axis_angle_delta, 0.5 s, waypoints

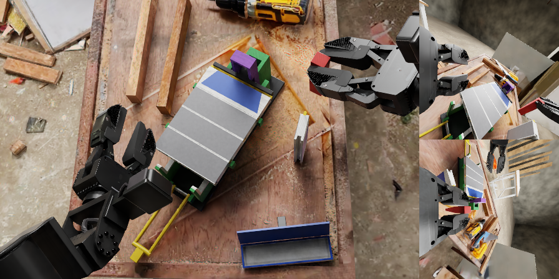R 469 -218 164, 70 57 -42, 63 -77 0, 22. L 485 103 159, 85 -33 -41, -52 -40 -75, 30. Camera 141 -52 849, 36 5 -93, -29 -94 -17

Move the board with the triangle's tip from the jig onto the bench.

right position: 0.0 0.0 0.0; rotation: -0.26 0.87 -0.41 0.1; gripper: 0.6
left position: -6.4 -2.6 0.7; rotation: 0.32 -0.76 -0.57 33.5; gripper: 3.0
